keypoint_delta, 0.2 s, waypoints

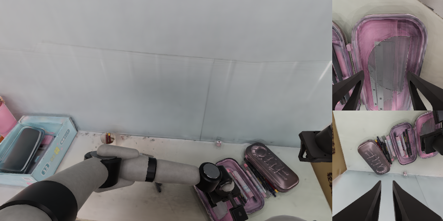R 366 472 291, -1 98 20, -100 -1 -1, 17. L 178 748 290, 0 100 -1, -93 0 -37, 67. Camera 792, -1 70 71, 100 2 0

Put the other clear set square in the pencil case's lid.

R500500500504500500495500500 L501500501504500503495499501
